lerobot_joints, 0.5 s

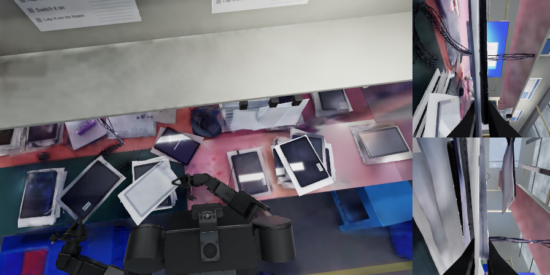R joints -13 5 53 -74 77 -11 -42, 281 169 88, -2 100 -3, 1 3 100, 12. L joints -28 -21 70 79 123 -1 -80, 129 589 200, 98 -22 -1, 1 1 100, 12. Camera 65 -3 1262, 37 -2 -93, -8 -100 -1
{"right_j1.pos": -12.9, "right_j2.pos": 5.4, "right_j3.pos": 53.4, "right_j4.pos": -73.6, "right_j5.pos": 77.0, "right_j6.pos": -10.6, "right_j7.pos": -41.9, "right_grip.pos": 12, "left_j1.pos": -28.4, "left_j2.pos": -21.4, "left_j3.pos": 69.9, "left_j4.pos": 79.3, "left_j5.pos": 123.4, "left_j6.pos": -0.7, "left_j7.pos": -79.9, "left_grip.pos": 12}

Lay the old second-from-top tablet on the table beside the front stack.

{"right_j1.pos": -12.7, "right_j2.pos": 5.6, "right_j3.pos": 53.2, "right_j4.pos": -75.4, "right_j5.pos": 76.5, "right_j6.pos": -11.2, "right_j7.pos": -41.7, "right_grip.pos": 0, "left_j1.pos": -28.4, "left_j2.pos": -21.4, "left_j3.pos": 69.9, "left_j4.pos": 79.3, "left_j5.pos": 123.4, "left_j6.pos": -0.7, "left_j7.pos": -79.9, "left_grip.pos": 0}
